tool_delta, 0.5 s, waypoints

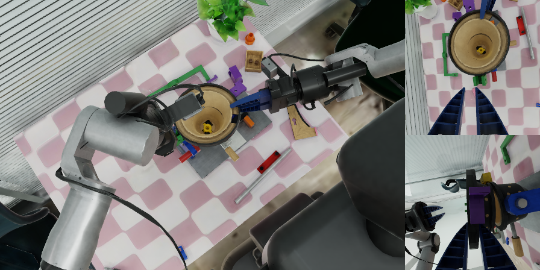R 86 941 313, -96 10 -25, 13 98 -12, 16. L -77 839 239, 23 92 32, 52 16 -84, 16. Camera 1120, 0 97 25, 100 0 0

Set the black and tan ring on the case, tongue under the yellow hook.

R497509499505500490484 L500500500500500500501
